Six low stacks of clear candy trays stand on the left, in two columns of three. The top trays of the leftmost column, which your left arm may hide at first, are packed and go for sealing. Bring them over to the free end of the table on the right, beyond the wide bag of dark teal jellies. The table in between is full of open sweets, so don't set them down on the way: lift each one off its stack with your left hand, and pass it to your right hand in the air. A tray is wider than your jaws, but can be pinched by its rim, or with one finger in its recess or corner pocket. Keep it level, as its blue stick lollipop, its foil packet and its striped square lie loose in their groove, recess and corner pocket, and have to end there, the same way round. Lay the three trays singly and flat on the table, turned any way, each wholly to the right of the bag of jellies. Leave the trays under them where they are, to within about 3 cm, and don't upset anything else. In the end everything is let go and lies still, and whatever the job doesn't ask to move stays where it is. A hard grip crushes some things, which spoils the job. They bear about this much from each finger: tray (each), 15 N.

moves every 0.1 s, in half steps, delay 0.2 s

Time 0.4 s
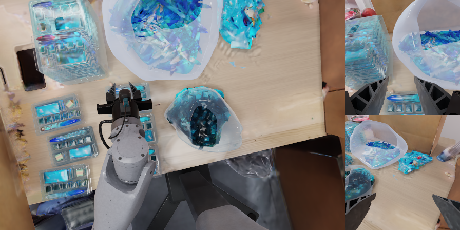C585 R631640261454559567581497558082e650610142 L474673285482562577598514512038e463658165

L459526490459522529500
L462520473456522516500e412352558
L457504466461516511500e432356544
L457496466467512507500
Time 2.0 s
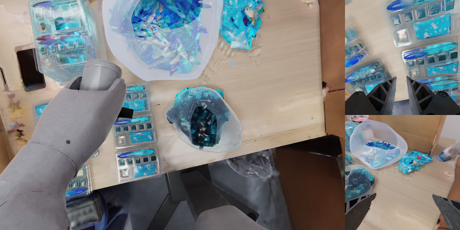C585 R631640261454559567581497558082e650610142 L462686257488596474599509486015e459571219

L452520450487464507500e575516539
L443534437495456508500
L444542435520464502500
L453546446542478498500
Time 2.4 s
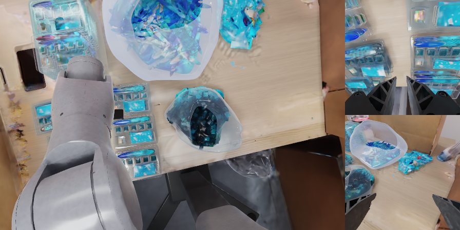C585 R631640261454559567581497558082e650610142 L455689249493592461599511509015e478569229

L468532453545486496500
L477526464541492496500
L486518475530496497500
L492512479520498496500e449492461
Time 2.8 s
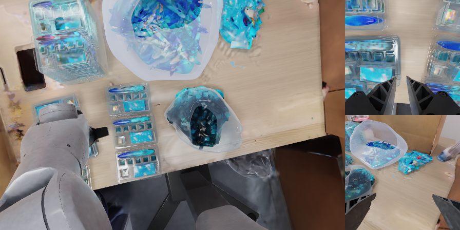C585 R631640261454559567581497558082e650610142 L446698241498599487597505524015e469564222

L497506492510500497500e466496473
L502502498
L504500502
hold
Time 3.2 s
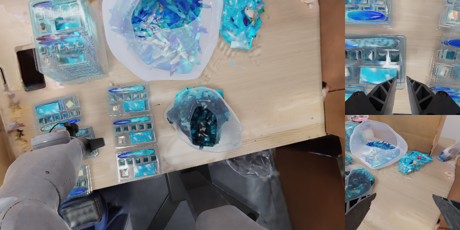C585 R631640261454559567581497558082e650610142 L444700237500600499597500526015e462562216

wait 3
L500506500
L502512498
L502510496
L502510496
L502512496500502500500
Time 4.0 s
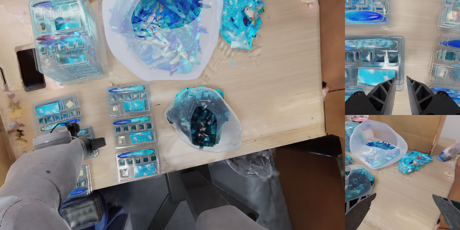C585 R631640261454559567581497558082e650610142 L445701238500600500597500525015e461563217

L502512496
L502512496
L500514498
L500510496
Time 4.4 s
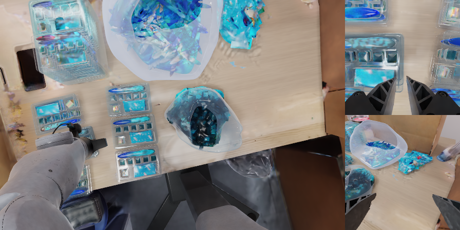C585 R631640261454559567581497558082e650610142 L445703237500600500597500525015e461564217

L502510496
L502512496
L502510496500502500500
L500510498
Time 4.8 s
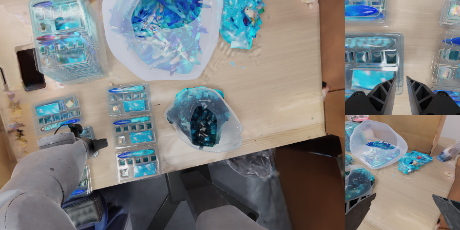C585 R631640261454559567581497558082e650610142 L445704237500600500597500524015e461565218

L500510498e490508497
L500510498e488510497
L500510498
L500510498
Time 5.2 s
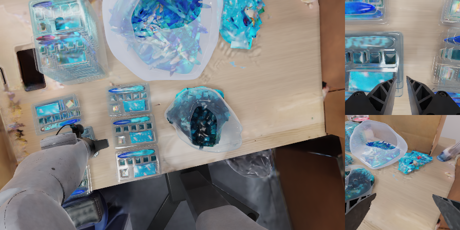C585 R631640261454559567581497558082e650610142 L446706237500600501597500523015e460567218

L500510498
L500510498
L500512498
L500508498500500500490
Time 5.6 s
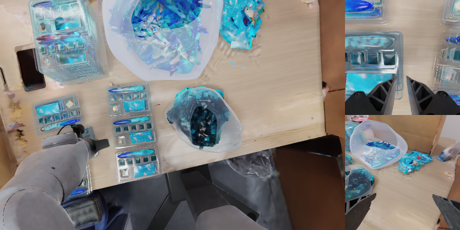C585 R631640261454559567581497558082e650610142 L446708237500600501597500523015e459568218

L500504498500500500490
hold
hold
hold
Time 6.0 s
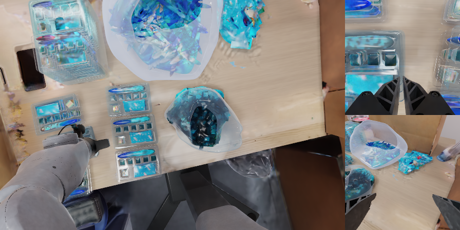C585 R631640261454559567581497558082e650610142 L446709237500600501597500523004e459569218

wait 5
R482504504498496498460 L502480500
R463508509496492496460 L506460501
R430512514495482493460 L509434507
R412516518493478491473 L513420509
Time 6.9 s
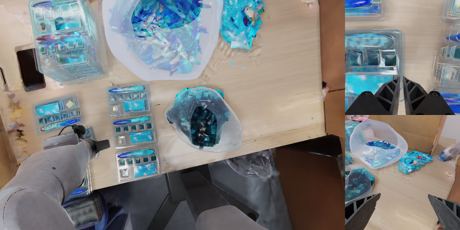C585 R629640262454560566581497559059e651610143 L446707236500600500597500524004e459567218

R387520524491472487485 L521422512502508500500
R371522527491468487495 L527430512502516500500e519442466
R357522527491464487500 L539436512502532500500e523448468
R355522529489462485500 L551436517502544500500
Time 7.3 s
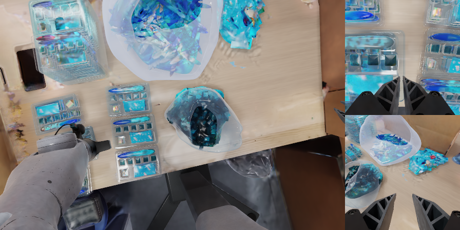C585 R612644266450567556571495570023e658608155 L450694236500600500598500520004e464556213

R353522529489462485500 L563438516502550500500
R355522529491462485500 L569438516502554500500
R357524527489462483500 L573440515500556500500
R359526528489462483500 L573442515502556500500e533460469
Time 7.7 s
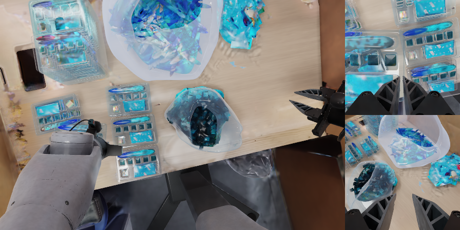C585 R585648272446575538553495584023e666603186 L461682238500600500599500488004e470547208

R365526526491464483500 L573450515502554500500e527468468
R371526525491468485500 L579454515502554500500
R392522519493472487500 L579462515502556500500
R410516516495476490500 L579470513502556500500
